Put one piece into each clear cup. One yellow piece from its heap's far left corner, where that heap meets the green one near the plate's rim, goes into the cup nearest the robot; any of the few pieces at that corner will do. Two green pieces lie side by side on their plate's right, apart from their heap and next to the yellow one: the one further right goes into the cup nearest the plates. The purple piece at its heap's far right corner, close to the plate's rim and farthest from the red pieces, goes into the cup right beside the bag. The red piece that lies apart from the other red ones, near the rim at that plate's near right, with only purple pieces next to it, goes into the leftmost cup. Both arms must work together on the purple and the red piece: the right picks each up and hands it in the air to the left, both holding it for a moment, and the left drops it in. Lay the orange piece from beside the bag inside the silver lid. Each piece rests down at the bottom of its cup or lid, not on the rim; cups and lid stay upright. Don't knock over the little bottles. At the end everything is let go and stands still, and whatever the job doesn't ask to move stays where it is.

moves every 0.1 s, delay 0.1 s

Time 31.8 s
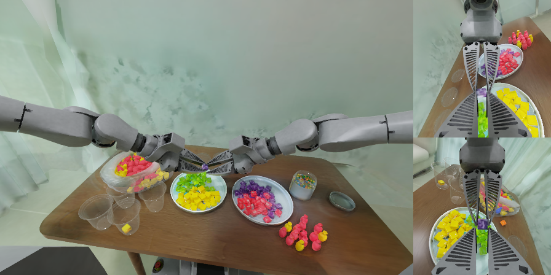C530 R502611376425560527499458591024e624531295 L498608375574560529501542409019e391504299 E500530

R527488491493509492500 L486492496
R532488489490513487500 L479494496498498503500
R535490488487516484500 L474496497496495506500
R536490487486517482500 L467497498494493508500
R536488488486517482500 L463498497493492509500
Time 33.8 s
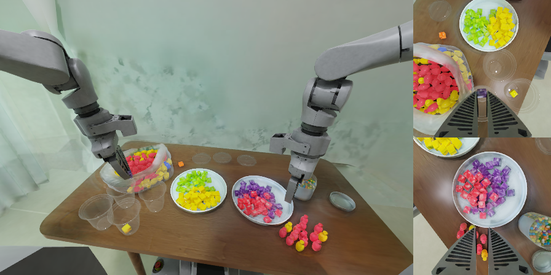C530 R571613345502600499564500577024e617494299 L430605360513599508534503406019e395479284 E500530

R499540498502501504500 L488514497495496506500
R499530497501501503500 L494514497496497504500
R499521498 L496511498498498503500
R500511499 L498506499
R502505499 L498503499
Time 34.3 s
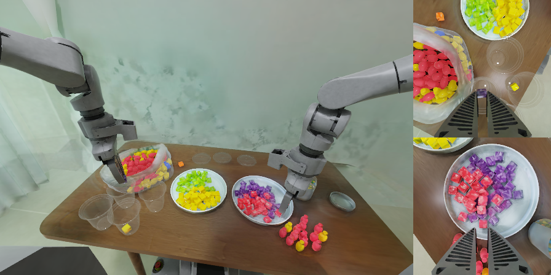C530 R570627344497600502565501576024e620502298 L426609359505600503539500408019e399478291 E500530

R502501501
L499502500
hold
hold
hold
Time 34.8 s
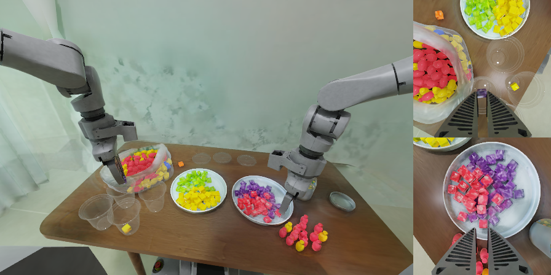C530 R570627345497600502565500576024e620502298 L426610359505600502539500408019e399478291 E500530

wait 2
R500502501501501500500 L500503500
R500503502 L501505500
R498503500 L501506499
R498504499 L502507498
R499504500 L502507498
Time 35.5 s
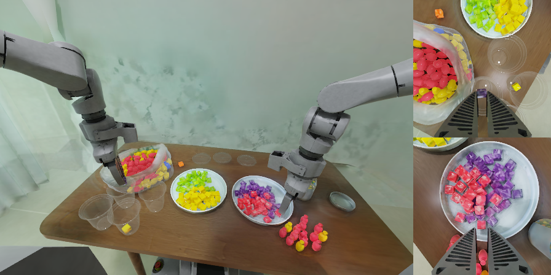C530 R570629345498600503566499575024e620503298 L426611360505600503539501408019e399479292 E500530

R499504500 L502507498
R500503500 L502507498
R500504501 L503507498
R500504501 L503507499
R500504500 L503507499
